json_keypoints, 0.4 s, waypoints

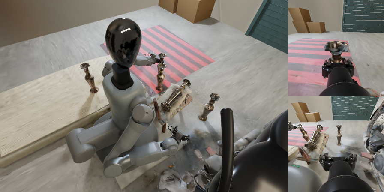R 292 -319 406, 76 26 -59, 29 -96 -5, 97. L 783 563 286, 85 17 -50, 20 -98 0, 52. Camera -247 -588 1479, 35 53 -78, 84 -55 0
{"right": {"points": [201.0, -350.2, 477.2, 275.7, -263.5, 408.8, 309.2, -375.0, 403.2]}, "left": {"points": [680.8, 542.9, 346.0, 789.8, 528.2, 286.1, 775.4, 598.6, 285.7]}}

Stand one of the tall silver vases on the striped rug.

{"left": {"points": [677.2, 545.2, 341.7, 790.6, 510.2, 280.9, 766.3, 623.8, 281.3]}}
